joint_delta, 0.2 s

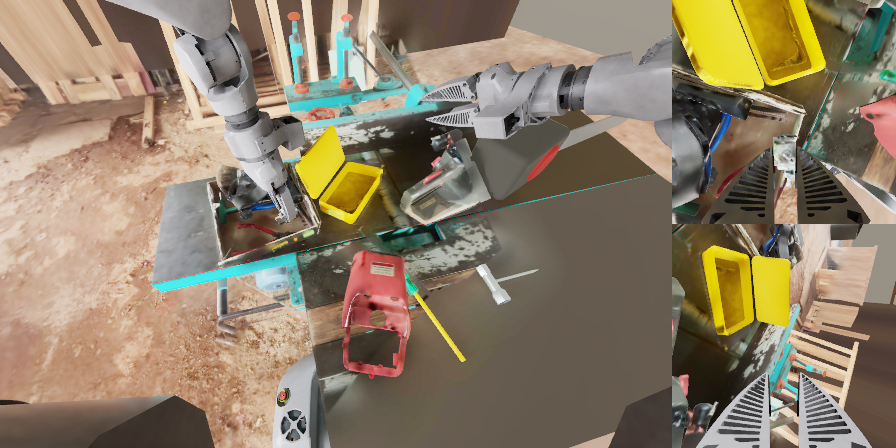R joints -48 -61 7 -116 -25 27 46, 607 -184 275, 68 56 -48, 23 45 86, 37. L joints -71 34 137 -101 -112 55 -7, 466 143 102, -4 -13 -99, -77 -63 11, 29. Base. Head 0 54. Camera 59 26 599, 59 0 -80, -2 -100 -2

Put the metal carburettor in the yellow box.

R500500500500500500500501 L514465481527404505570471 B500500500
